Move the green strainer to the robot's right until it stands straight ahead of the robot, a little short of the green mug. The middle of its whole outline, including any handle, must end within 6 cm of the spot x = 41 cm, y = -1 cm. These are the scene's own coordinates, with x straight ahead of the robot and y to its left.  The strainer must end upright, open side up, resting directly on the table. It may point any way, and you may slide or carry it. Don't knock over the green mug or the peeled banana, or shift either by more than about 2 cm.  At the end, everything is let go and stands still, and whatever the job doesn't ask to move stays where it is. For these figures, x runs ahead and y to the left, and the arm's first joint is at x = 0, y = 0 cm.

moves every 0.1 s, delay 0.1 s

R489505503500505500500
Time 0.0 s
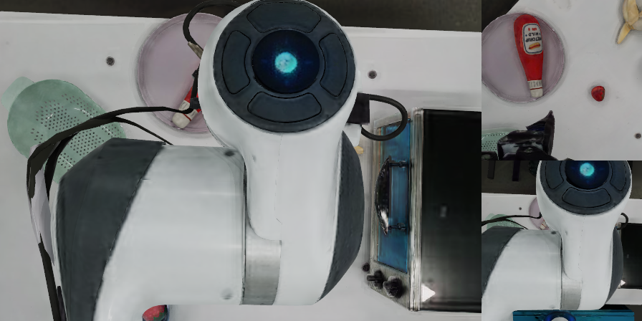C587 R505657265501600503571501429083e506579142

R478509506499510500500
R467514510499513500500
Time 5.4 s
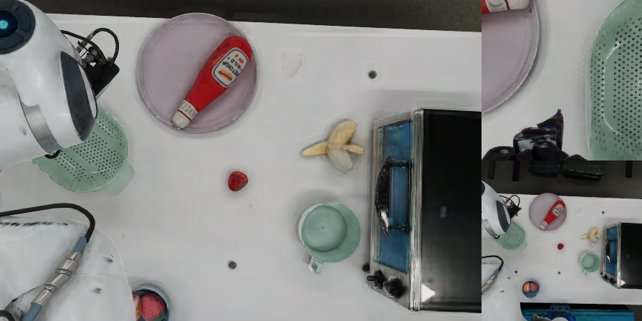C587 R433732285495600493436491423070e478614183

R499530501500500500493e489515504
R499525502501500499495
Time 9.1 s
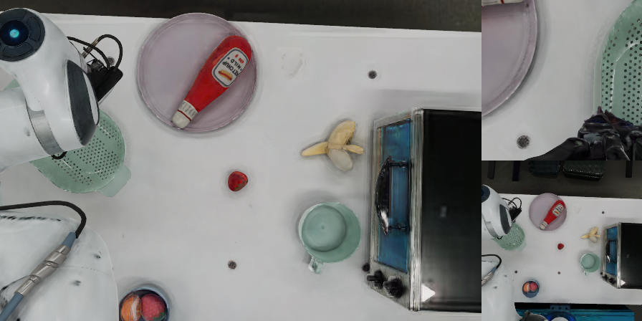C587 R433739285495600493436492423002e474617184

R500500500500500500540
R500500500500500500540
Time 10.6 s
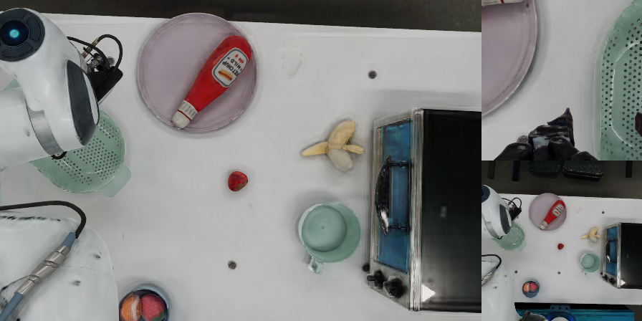C587 R433739285495600493436492424055e473617184

R497523499
R498526500
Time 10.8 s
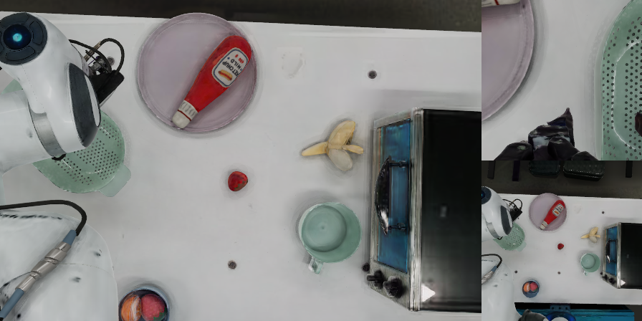C587 R433743285495600493434492425055e473619184

R499522501
R499516501
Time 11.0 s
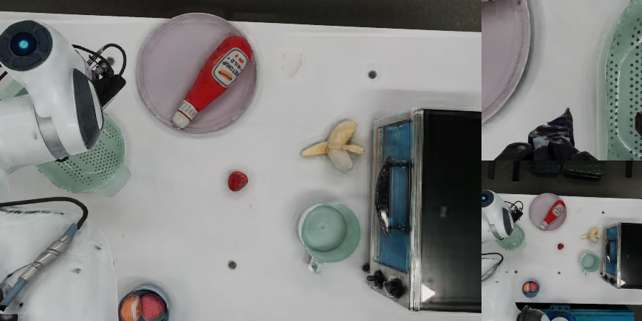C587 R432749284495600493434492426055e472621185

R498506501500500501460
R498501501500500501460e495501498
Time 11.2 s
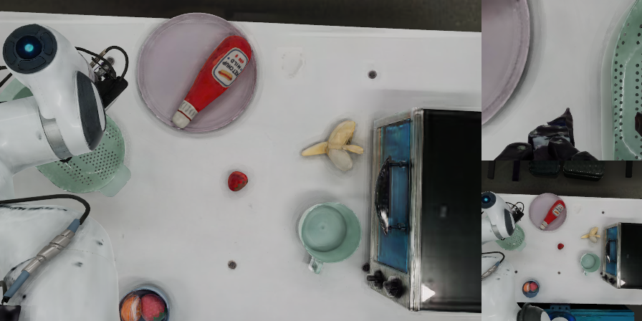C587 R432751284495600493434492426054e472623186

R499499500500500501460e495500498
R499499500500500500460
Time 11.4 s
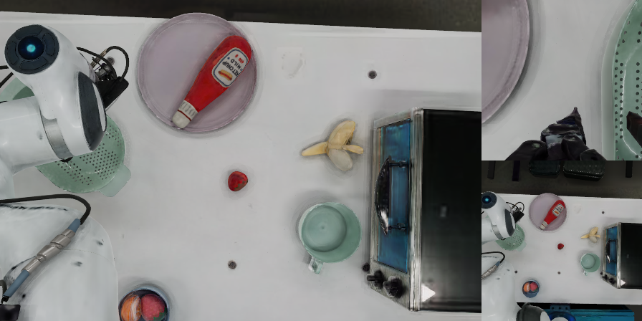C587 R432751285495600494434492426037e471623186

R499500499500500500468
R501500500500500500478
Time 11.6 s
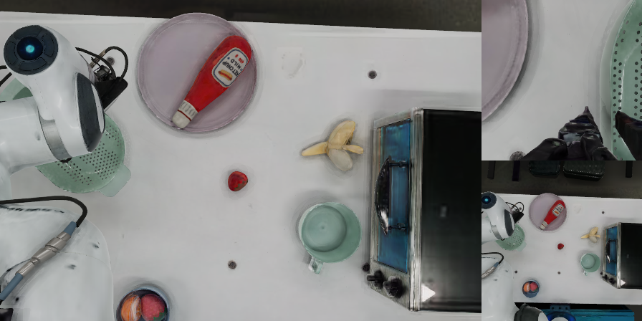C587 R432751285495600494434492426018e471623185

R501500500500500500487
hold
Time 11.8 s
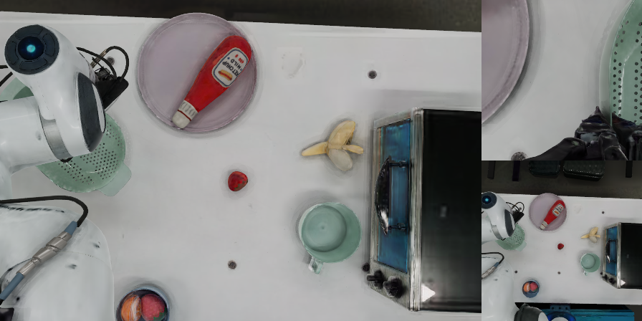C587 R432751285495600494434492426003e471623185

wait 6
R500496500
R500492500
R500483500
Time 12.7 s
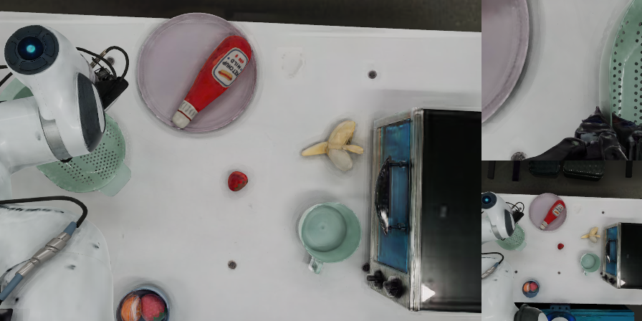C587 R432751285495600494434492426003e471622185

R500477500
R500474500
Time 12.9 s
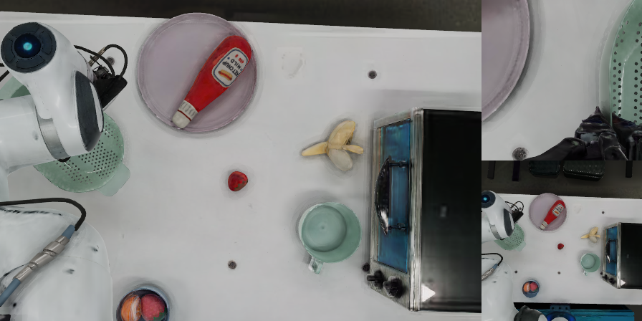C587 R432747285494600494434492426003e471621184

R501476500
R502487500
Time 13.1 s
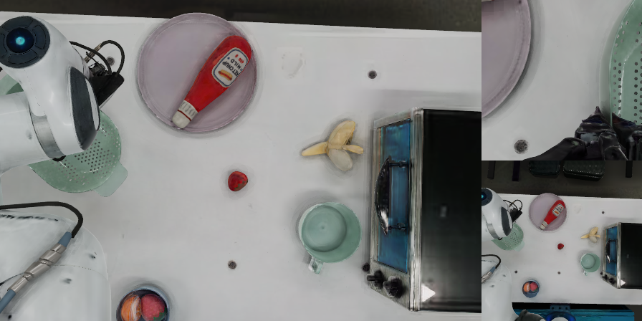C587 R432742285494600494434491426003e471618183

R502496500
R501502500
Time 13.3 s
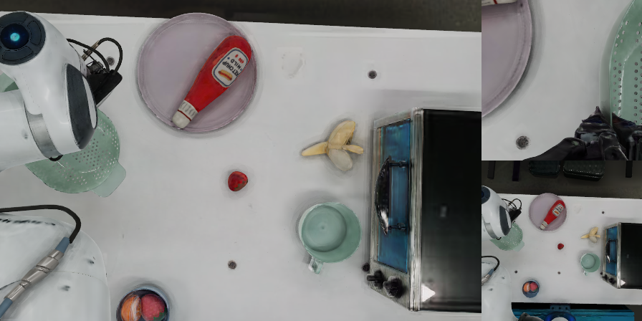C587 R432740284494600493434491426003e472617183

hold
R500498501
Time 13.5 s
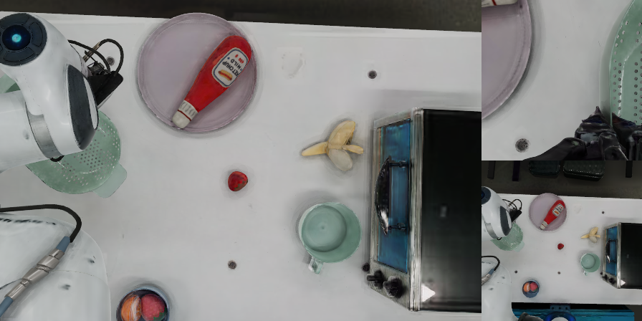C587 R432740284494600493434491426003e472617183

hold
hold
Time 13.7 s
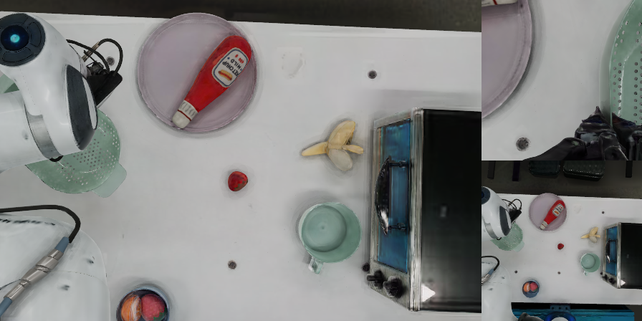C587 R432740285495600494434492426003e472617183

hold
hold
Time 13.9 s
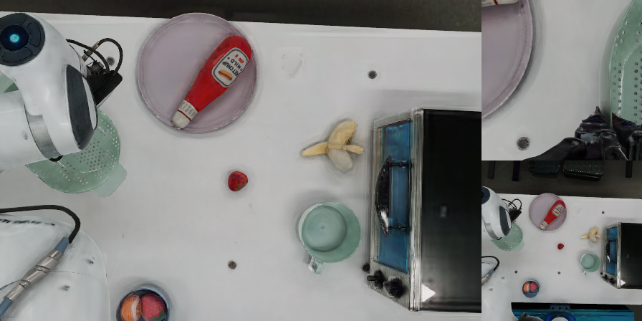C587 R432740285495600494434492426003e472617182

R510500493
R521499487500499500497
R530498481
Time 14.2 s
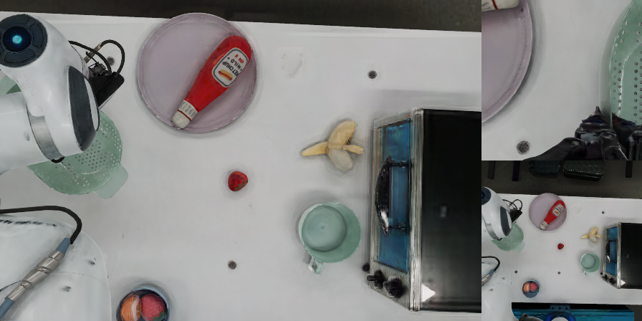C587 R434740283495600493434492426003e473615182

R531497480500498500497
R528499480
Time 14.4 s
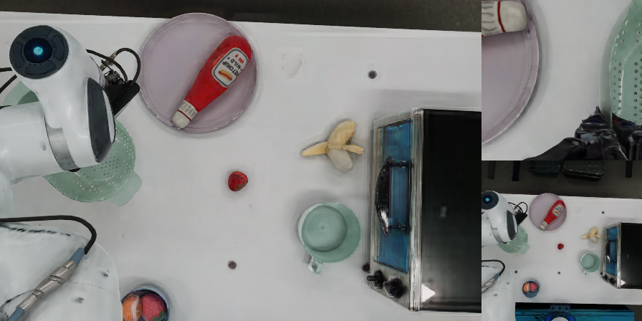C587 R441739279495600493434492425003e475610179

R528500482
R529500481501498501497
